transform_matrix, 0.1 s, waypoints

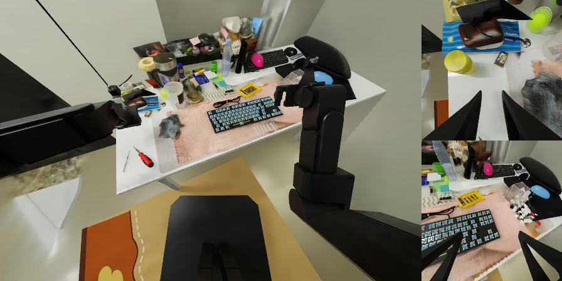R 601 -279 146, 82 -11 -56, -4 -99 13, 99. L 540 341 63, 54 14 -83, 25 -97 0, 36. Base. Camera 219 26 447, 50 0 -86, -1 -100 0
right matrix: 0.571 -0.037 0.820 0.601 0.089 -0.990 -0.107 -0.279 0.817 0.134 -0.562 0.146; gripper: 0.099
left matrix: 0.804 0.253 0.539 0.540 0.213 -0.967 0.137 0.341 0.556 0.005 -0.831 0.063; gripper: 0.036
base: 0.000 0.000 0.000

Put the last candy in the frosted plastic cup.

right matrix: 0.571 -0.040 0.820 0.601 0.086 -0.990 -0.108 -0.279 0.816 0.132 -0.563 0.145
left matrix: 0.794 0.265 0.546 0.585 0.224 -0.964 0.143 0.338 0.565 0.008 -0.825 0.065; gripper: 0.042
base: 0.000 0.000 -0.001
